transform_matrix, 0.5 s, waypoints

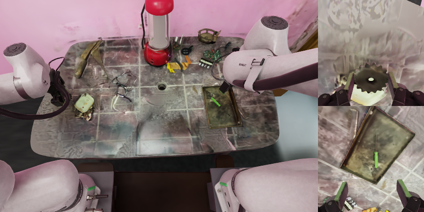R 394 -322 152, 0 0 -100, -60 80 0, 91. L 415 436 56, 0 0 -100, 99 13 0, 65. Camera -4 -10 849, 42 -1 -91, -3 -100 -1
right matrix: -0.798 -0.602 0.003 0.394 -0.602 0.798 0.004 -0.322 -0.005 0.001 -1.000 0.152; gripper: 0.091
left matrix: -0.128 0.992 0.002 0.415 0.992 0.128 0.004 0.436 0.004 0.002 -1.000 0.056; gripper: 0.065

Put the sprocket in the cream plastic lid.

right matrix: -0.798 -0.602 0.004 0.394 -0.602 0.798 0.004 -0.322 -0.005 0.001 -1.000 0.152
left matrix: -0.128 0.992 0.001 0.411 0.992 0.128 0.003 0.383 0.003 0.001 -1.000 0.067; gripper: 0.025
